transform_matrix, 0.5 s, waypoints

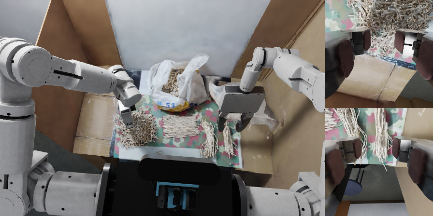R 359 -271 132, -23 -4 -97, 1 -100 4, 70. L 377 209 87, 0 0 -100, -95 -30 0, 56. Camera -27 34 1266, 38 1 -93, 8 -100 2
right matrix: 0.973 0.014 -0.231 0.359 0.004 -0.999 -0.043 -0.271 -0.231 0.041 -0.972 0.132; gripper: 0.070
left matrix: 0.305 -0.952 -0.001 0.377 -0.952 -0.305 0.003 0.209 -0.003 0.000 -1.000 0.087; gripper: 0.056

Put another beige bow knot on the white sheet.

right matrix: 0.973 0.014 -0.232 0.359 0.004 -0.999 -0.044 -0.271 -0.232 0.042 -0.972 0.132
left matrix: 0.305 -0.952 -0.001 0.377 -0.952 -0.305 0.004 0.209 -0.004 0.000 -1.000 0.087; gripper: 0.049
